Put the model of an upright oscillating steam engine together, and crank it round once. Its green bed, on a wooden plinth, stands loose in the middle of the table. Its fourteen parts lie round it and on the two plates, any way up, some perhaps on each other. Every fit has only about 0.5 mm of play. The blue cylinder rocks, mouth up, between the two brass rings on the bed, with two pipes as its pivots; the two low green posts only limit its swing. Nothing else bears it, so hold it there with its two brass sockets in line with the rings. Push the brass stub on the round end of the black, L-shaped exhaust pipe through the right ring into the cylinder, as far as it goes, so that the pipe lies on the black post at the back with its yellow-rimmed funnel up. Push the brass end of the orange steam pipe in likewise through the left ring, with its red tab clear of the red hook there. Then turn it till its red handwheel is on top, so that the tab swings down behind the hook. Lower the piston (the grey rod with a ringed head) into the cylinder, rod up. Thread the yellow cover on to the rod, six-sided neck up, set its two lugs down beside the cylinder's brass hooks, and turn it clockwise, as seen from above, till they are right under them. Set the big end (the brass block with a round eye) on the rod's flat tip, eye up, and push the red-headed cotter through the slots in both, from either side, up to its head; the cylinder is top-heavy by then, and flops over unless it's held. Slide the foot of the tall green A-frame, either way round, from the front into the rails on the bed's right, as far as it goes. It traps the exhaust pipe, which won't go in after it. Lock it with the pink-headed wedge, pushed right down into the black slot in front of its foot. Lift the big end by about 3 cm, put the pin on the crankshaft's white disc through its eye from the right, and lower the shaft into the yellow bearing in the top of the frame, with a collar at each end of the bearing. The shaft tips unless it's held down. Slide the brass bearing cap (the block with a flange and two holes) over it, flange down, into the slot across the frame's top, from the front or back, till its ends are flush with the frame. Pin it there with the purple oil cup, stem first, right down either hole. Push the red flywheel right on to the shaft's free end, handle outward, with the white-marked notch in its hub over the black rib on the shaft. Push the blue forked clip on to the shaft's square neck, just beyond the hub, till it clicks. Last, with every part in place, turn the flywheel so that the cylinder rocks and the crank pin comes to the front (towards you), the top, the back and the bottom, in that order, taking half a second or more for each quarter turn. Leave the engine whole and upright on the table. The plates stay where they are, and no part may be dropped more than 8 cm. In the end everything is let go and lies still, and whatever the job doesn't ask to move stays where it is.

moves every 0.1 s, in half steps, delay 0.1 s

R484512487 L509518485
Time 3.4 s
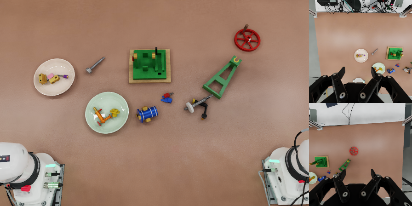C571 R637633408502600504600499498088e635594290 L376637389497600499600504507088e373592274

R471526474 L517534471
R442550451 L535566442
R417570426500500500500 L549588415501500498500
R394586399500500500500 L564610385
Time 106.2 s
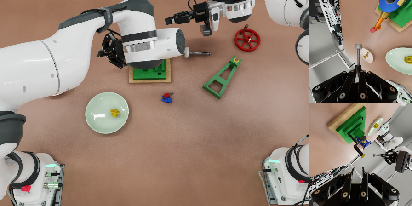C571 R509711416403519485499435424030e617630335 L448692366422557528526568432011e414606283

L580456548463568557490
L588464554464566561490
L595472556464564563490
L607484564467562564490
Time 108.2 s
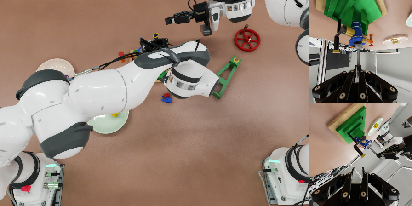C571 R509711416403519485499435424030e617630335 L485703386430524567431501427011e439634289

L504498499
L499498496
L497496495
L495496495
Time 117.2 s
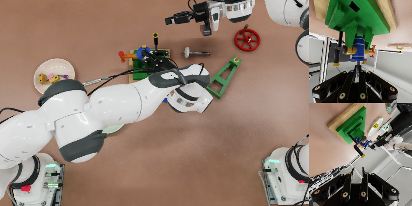C571 R509711416403519485499435424030e617630335 L485719384431510572430514430011e445647288

L499514504
L499512504
L499508504
L501502504
hold
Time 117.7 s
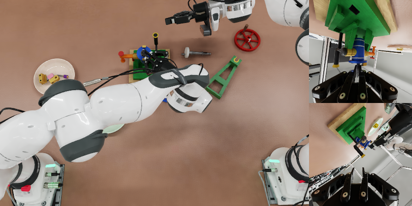C571 R509711416403519485499435424030e617630335 L485721384431511572430515430011e445647288

hold
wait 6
R500500500500500500539 L500502502500500500514
R500500500500500500539 L500502502500500500514
R500500500500500500538 L500502502500500500514
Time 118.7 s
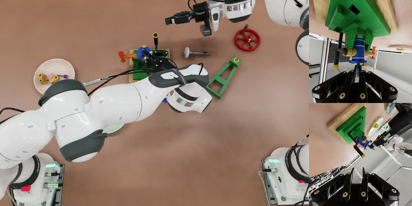C571 R509711416403519485499435424038e617630335 L485721384431511572430515431015e445647288

R500500500500500500525 L498498500500500502506
R500500500500500500513 L497494497
L497492497
L499492496
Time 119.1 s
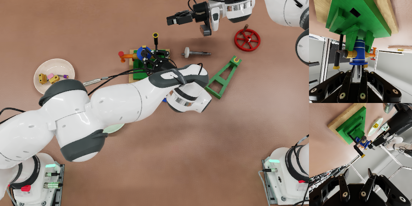C571 R509711416403519485499435424070e617630335 L485722385432511572429515431025e445648288

L499492496
L499492496
L499492496
L499492496
L499492496
L501494498
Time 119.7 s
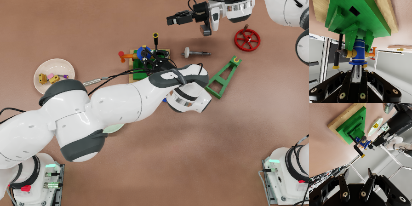C571 R509711416403519485499435424070e617630335 L485722385431511572429515431025e445648288

L501496498
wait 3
L512496489
L523494476
L545488449499496496500
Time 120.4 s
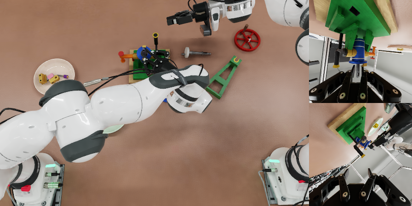C571 R509711416403519485499435424070e617630335 L486721384431510572429515431025e446648288

L562486429497494495500
L541472432486474477500
L511460448478454460500
L474448480470440448500
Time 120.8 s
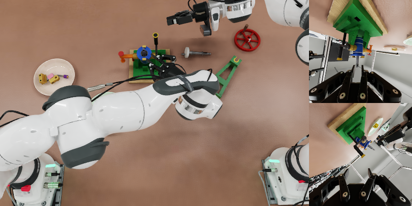C571 R509711416403519485499435424070e617630335 L492716374428515568435519427025e447649285

L452442508466434440500
L432440525465432435500
L424436525464432433500
L419434523468430432500
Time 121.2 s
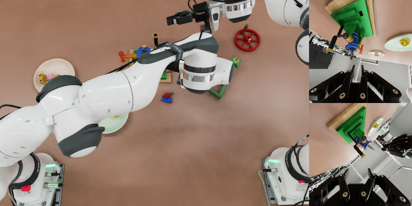C571 R509711416403519485499435424070e617630335 L485706373419544538468521407025e442645293

L420430516471430433500
L419430512471430435500
L417430513472430437500
L415430515472430439500
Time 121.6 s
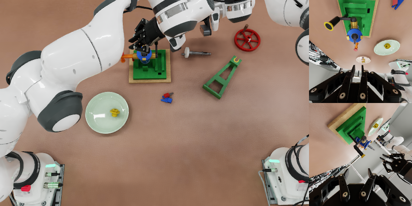C571 R509711416403519485499435424070e617630335 L472695378433574501509509401025e429633305

L413430516472430439500
L411430514473430441500
L411430514473430441500
L413430516475428440500
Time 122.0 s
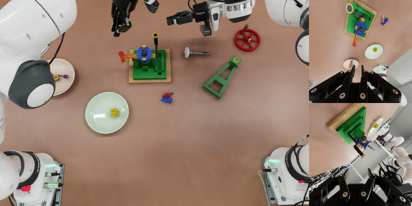C571 R509711416403519485499435424070e617630335 L459684383465588469542485410025e412623313

L418432519475428440500
L426438517476432444500
L434444515479438450500
L452458508484450463500
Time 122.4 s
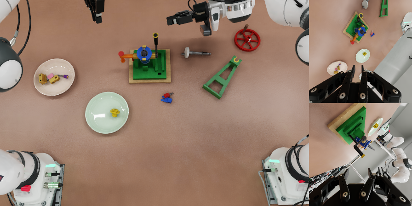C571 R509711416403519485499435424070e617630335 L445672388507587451560457433025e394615316

L471468501487460472500
R509504485508494498500 L492482492492474484500
R517506471517486494500 L506492490496484493500
R520510441532472490500 L510498491499488496500
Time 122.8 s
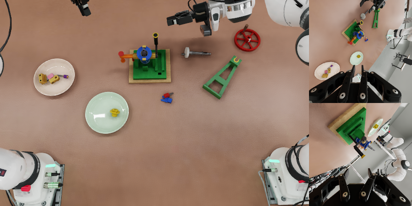C571 R509712415403520484499435424070e617630335 L438667390528580448563444447025e386611315

R519508419545460489500 L511500493500490498500
R505508396556450486500 L509498496500492498500
R490510381562444482500 L507498496500492500500
R471510371565440481500 L505496497502494500500
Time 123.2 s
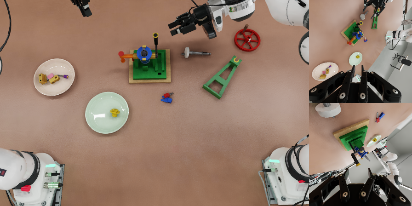C571 R512714404410532470512452413070e616626332 L439668389530580448564443449025e385610314

R460510368567440481500 L503496495
R451514370572440482500 L501498496
R447520371572440482500
R441522373572440482500
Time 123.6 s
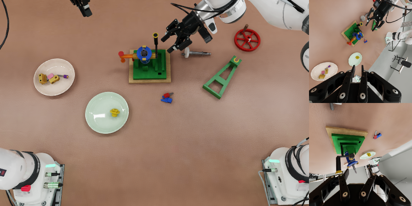C571 R506716383427553457537479410070e610619323 L439667389531580449565443450025e385609312

R437524374572438482500
R429526376570438482500 L501502504
R421528376570438482500 L501502504
R409532379568436485500 L499500504
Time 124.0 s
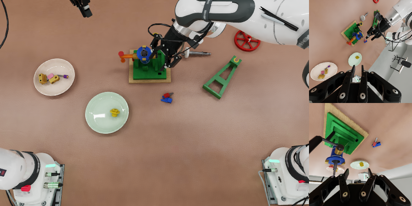C571 R495719364449576460564503423070e602612312 L440667388531580449565443450025e385608312

R401536379568436485500 L499500504
R390544381566438483500 L499500504
R380550386564440484500 L499500504
R369560397558444485500 L499500504
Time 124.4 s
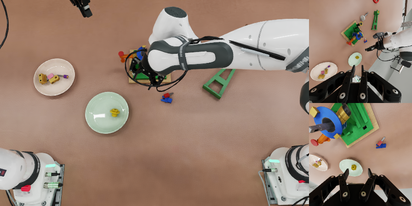C571 R481723343469592477587517453070e593611301 L440667388531580449565443450025e385608312

R356572411554448486500 L499500504
R357582439545458489500 L499500504
R358592462535466491500 L499500504
R390592491522480497500 L499500504
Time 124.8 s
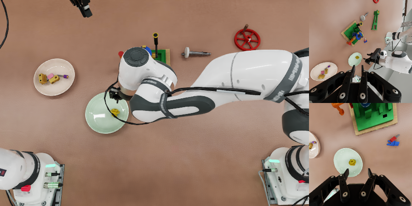C571 R465731326481598497597518483070e581617292 L440667388531580449565443450025e385608312

R422588511512488499500 L501500504
R450564523506496500500
R467538525
R471516518
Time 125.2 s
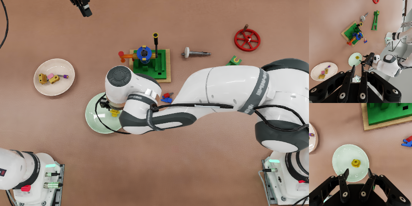C571 R456742324484599503598517490070e572627291 L440667389531580449565443449025e385608312

R473506507
R476506502
R480510501
R482514501
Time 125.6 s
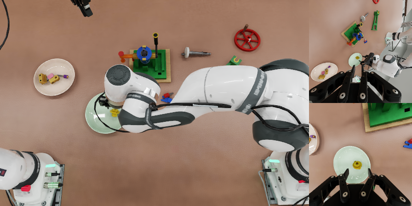C571 R455741326483598504598517490070e571628291 L440667389531580449565443449025e385609312

R485514500 L497498497
R489512499 L497498497
R494506500 L497500497
hold
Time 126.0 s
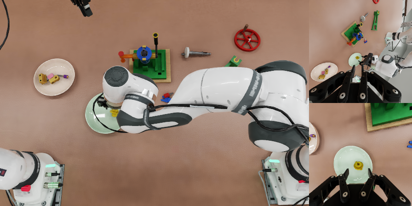C571 R453744326483598504598518490070e570630292 L440667389531580449565443450025e385609312

R501494498
R503494497
R505494497
R506496499
